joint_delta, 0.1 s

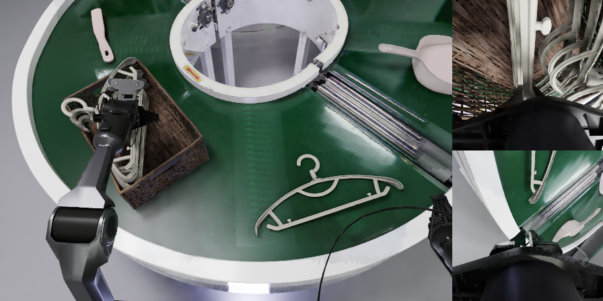R joints -14 45 -39 0 50 61, 204 -365 189, 62 -19 -76, 78 27 57, 5. L joints -1 118 -100 18 50 -13, 519 325 137, 57 28 -77, -12 96 26, 10. Camera 3 10 879, 48 7 -87, 1 -100 -7

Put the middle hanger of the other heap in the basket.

R500500500500500500501 L497504501498511501490
